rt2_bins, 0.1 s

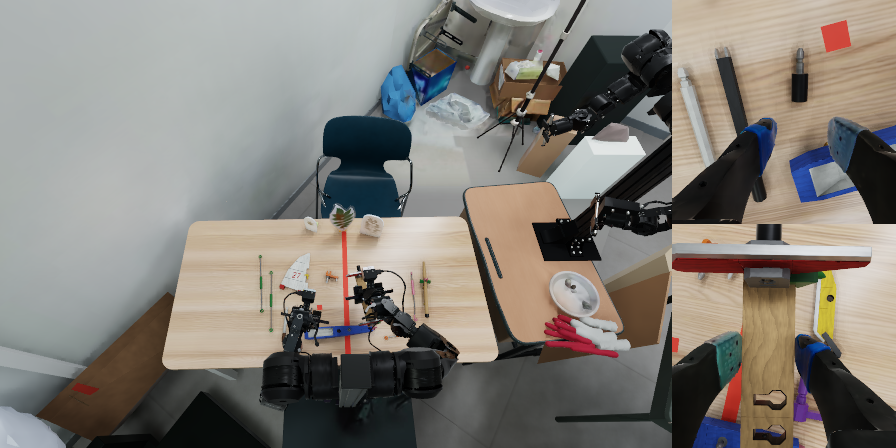R 328 -74 121, 60 21 -77, 18 -98 -12, 32. L 245 125 51, 30 -6 -95, -22 -98 -1, 34. Camera -97 46 1329, 49 -3 -87, -4 -100 1

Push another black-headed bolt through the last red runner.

0 128 128 128 128 128 128 255 130 127 124 128 127 128 160
